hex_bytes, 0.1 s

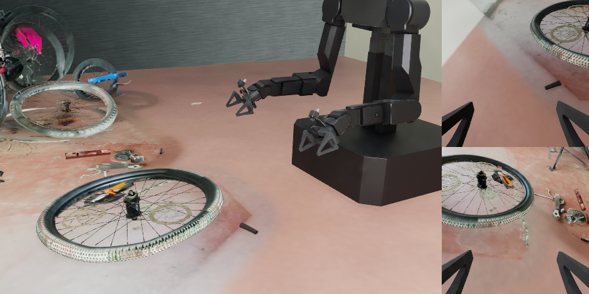R 56 585 2102, -81 51 -28, -42 -17 89, 99. L 317 595 1595, -68 55 -48, -47 18 87, 99. Base. Camera 938, 0 34 94, 100 0 0

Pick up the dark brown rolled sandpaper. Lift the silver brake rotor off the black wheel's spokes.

80080080080080080002280080080080080080002C8397E180E
